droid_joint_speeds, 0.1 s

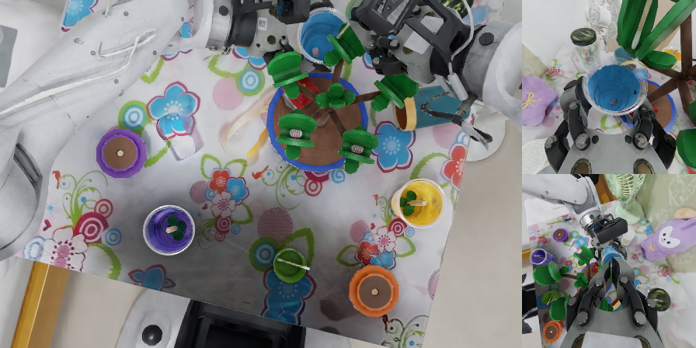R joints -8 -51 10 -89 -15 -23 35, 512 0 288, 27 77 -57, 95 -31 2, 2. L joints 27 -71 -15 -39 60 -50 27, 534 21 146, 18 -93 -31, -98 -19 0, 74. Camera 281 65 849, 6 0 -100, 24 -97 2

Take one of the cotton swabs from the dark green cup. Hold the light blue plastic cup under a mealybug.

[0.00, 0.02, 0.00, -0.01, 0.00, -0.01, 0.00, 1.00, 0.00, 0.00, 0.00, 0.00, 0.00, 0.00, 0.00, 0.44]
